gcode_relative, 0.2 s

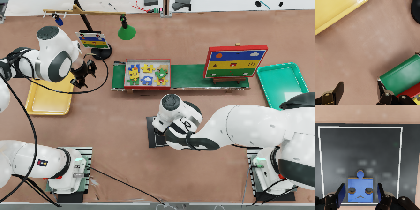R 200 3 37, 0 1 -100, -10 99 1, 61. L 378 390 211, 0 -1 -100, 83 -55 1, 62. Camera -39 29 1042, 32 3 -95, -1 -100 -3

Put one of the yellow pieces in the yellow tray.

T1 G91 G1 X-0.2 Y0.0 Z21.5 A0.0 B0.0 C0.0 S61.4
T2 G91 G1 X1.4 Y-2.9 Z0.4 A0.2 B0.0 C-3.3 S61.1
